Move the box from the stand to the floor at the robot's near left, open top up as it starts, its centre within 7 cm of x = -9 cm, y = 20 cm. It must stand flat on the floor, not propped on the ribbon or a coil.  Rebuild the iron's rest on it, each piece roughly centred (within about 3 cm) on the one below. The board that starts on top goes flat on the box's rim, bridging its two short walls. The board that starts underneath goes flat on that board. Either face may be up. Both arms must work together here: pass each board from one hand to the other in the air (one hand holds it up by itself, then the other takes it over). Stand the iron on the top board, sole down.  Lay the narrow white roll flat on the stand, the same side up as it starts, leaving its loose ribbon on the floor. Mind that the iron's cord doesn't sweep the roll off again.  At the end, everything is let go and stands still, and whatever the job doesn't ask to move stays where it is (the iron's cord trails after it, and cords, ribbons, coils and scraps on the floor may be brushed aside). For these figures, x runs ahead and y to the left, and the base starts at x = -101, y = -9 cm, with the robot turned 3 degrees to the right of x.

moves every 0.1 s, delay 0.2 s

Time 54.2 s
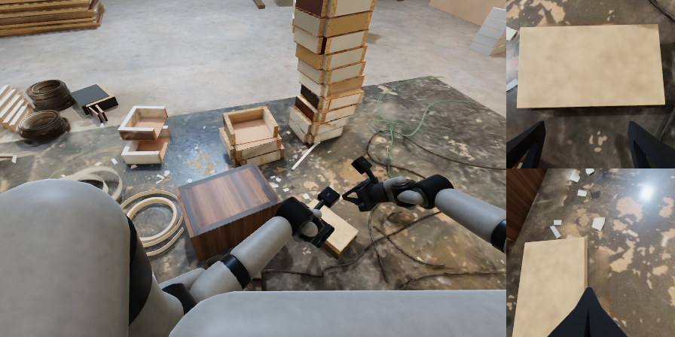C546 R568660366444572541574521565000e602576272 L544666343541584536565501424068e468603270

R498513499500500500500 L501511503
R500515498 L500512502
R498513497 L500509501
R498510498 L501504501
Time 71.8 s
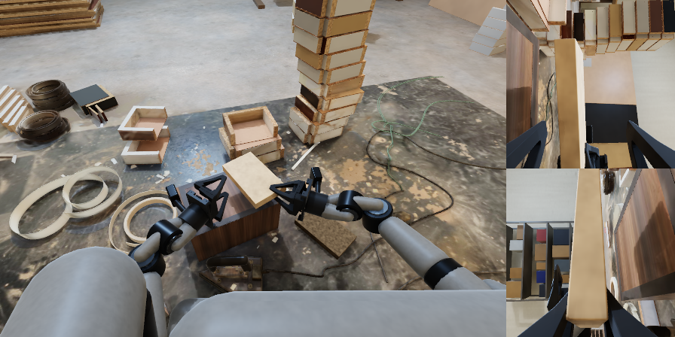C546 R508629352409504542504600498022e586597262 L480625353557500582501400499065e466612234

R499495501
R499495501
R499496501
R499496501
R499496501
R499496501
R499496501
R499496501
R499497500
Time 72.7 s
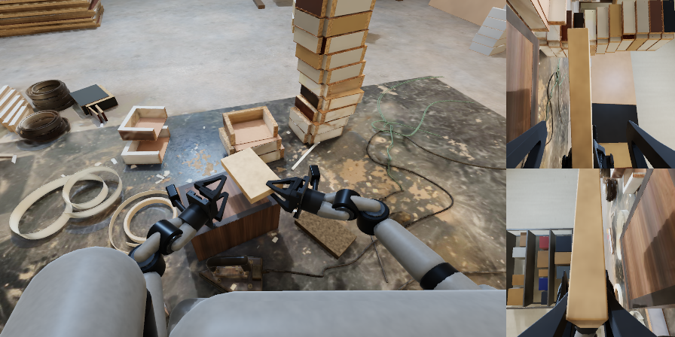C546 R507627353411503545502600498022e585599260 L480625353557500582500400499065e466612234

R499498500
R499497500
R499497501
R499497501
R499498501
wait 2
L506501508499500498500
L511502516498500497500
L516501522
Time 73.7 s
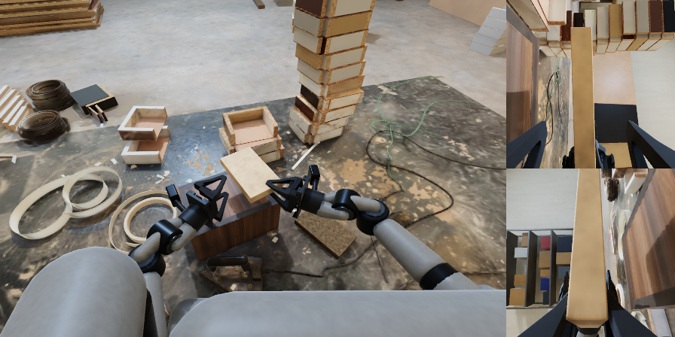C546 R506626353411502545501600498022e585599260 L480626353557500583500400500065e466612234

L515498524
L513499521
L512498518
L507498511500500499460
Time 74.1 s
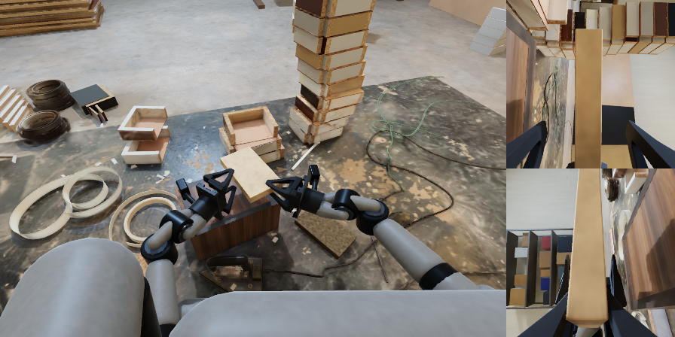C546 R506626353411502545501600498022e585599260 L485627360557500582497400501065e467612240

L503499504500500499460
L501501500500500500460
L501501500500500500468
L501500500500500500478
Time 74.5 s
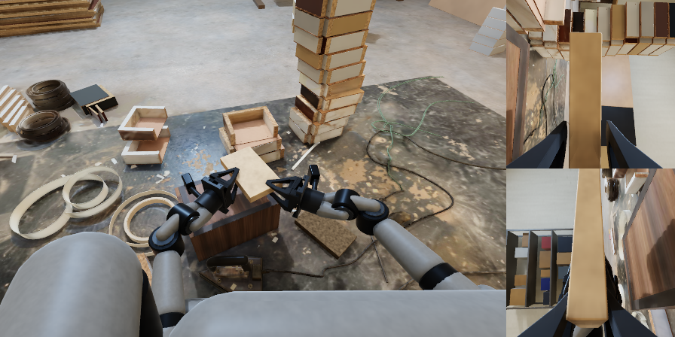C546 R506626353411502545501600498022e585599260 L488626364557499582497400501032e468612244

L501500500500500500479
L501500501500500500479
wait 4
R500500500500500500540
R500500500500500500540
R501501500500500500539
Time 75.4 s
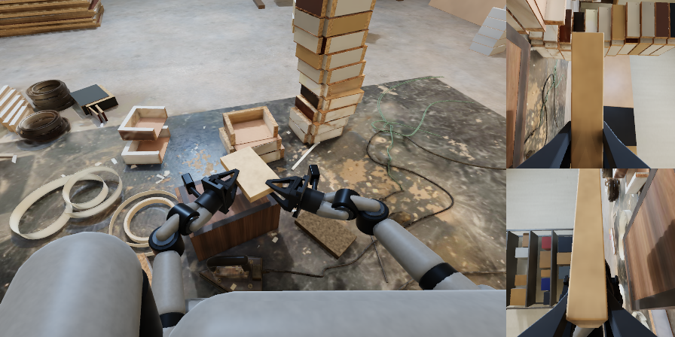C546 R506626353411502545501600498022e585599260 L488626364557499582497400501022e468612244

R502505499499500499519 L501496500
R502506498499500499505 L501496500
R502506498 L500497500
R502506498 L500498500
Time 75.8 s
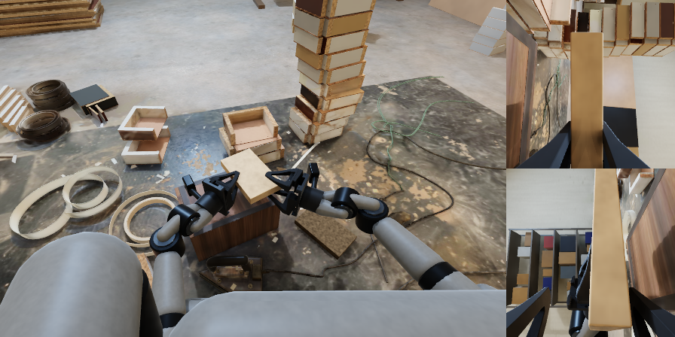C546 R506624353411500545500600499065e585599260 L488628364557501582498400503022e468612244

R502506498 L500498500
R512506493 L500498500
R522506488 L500497500
R533506486500501496500 L493496496
R537510484500502493500 L486496492
